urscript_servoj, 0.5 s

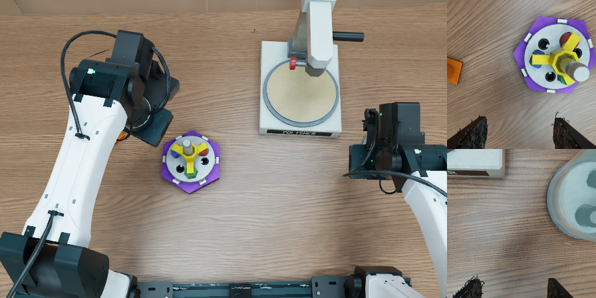R joints -1 72 52 -52 2 1, 264 -266 125, 31 -4 -95, -6 -100 2, 42. L joints -12 95 93 -80 2 16, 318 176 205, 14 -7 -99, -48 -88 0, 44. Camera 26 45 903, 33 -1 -94, -3 -100 1
servoj([-0.0172, 1.2630, 0.9089, -0.9072, 0.0271, 0.0148]) # right
rq_move(136) # right
servoj([-0.2058, 1.6655, 1.6314, -1.3887, 0.0378, 0.2861]) # left
rq_move(128) # left

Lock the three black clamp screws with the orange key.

servoj([0.1406, 2.0068, 2.0554, -1.5617, 0.0076, 0.3053]) # left
rq_move(130) # left
